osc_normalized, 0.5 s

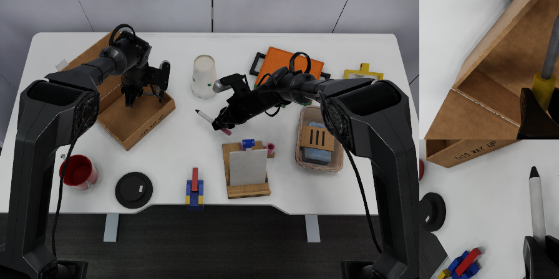R 382 -12 83, -4 63 -78, 58 -62 -53, 10. L 486 225 68, 10 22 -97, -99 7 -9, 16. Camera 10 -2 857, 39 2 -92, 1 -100 -1

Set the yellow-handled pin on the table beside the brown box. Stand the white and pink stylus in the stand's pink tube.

[-0.033, -0.082, 0.037, 0.012, 0.214, -0.225, 1.00, -0.188, -0.197, 0.295, -0.035, -0.107, 0.024, 1.00]
